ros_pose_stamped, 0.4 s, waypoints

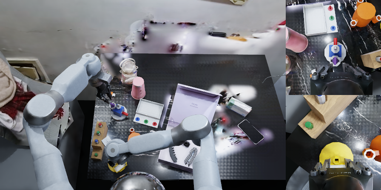R 301 123 15, 9 6 -99, 64 -77 1, 39. L 604 181 135, -9 -23 -97, -92 38 -1, 27. Camera -31 -5 1344, 49 0 -87, 3 -100 1
right_pose: {position: {x: 0.3009, y: 0.1229, z: 0.0153}, orientation: {x: -0.939, y: -0.339, z: -0.050, w: 0.012}}
right_gripper: {position: 0.0385}
left_pose: {position: {x: 0.6043, y: 0.1808, z: 0.1351}, orientation: {x: 0.550, y: -0.826, z: 0.070, w: 0.100}}
left_gripper: {position: 0.0273}

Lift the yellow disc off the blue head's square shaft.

right_pose: {position: {x: 0.2974, y: 0.1224, z: 0.0271}, orientation: {x: -0.941, y: -0.336, z: -0.048, w: 0.010}}
right_gripper: {position: 0.0397}
left_pose: {position: {x: 0.6061, y: 0.1799, z: 0.1352}, orientation: {x: 0.546, y: -0.828, z: 0.072, w: 0.104}}
left_gripper: {position: 0.0281}
